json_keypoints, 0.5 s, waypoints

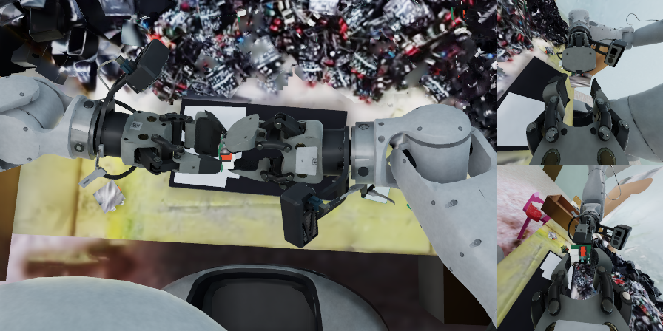R 283 -50 156, 0 100 0, 71 0 71, 37. L 282 -29 155, -14 -98 -14, -71 0 71, 40. Camera 157 -201 942, 13 16 -98, 3 -99 -16
{"right": {"points": [283.1, -169.8, 156.5, 262.5, -50.0, 135.8, 303.0, -49.7, 176.6]}, "left": {"points": [299.8, 88.5, 172.5, 261.0, -28.9, 176.7, 303.8, -28.9, 133.9]}}

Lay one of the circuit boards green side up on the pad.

{"right": {"points": [285.4, -227.8, 179.0, 266.6, -120.5, 124.0, 303.8, -111.6, 146.7]}, "left": {"points": [288.6, 154.0, 201.3, 236.5, 49.0, 154.8, 310.0, 52.7, 129.3]}}
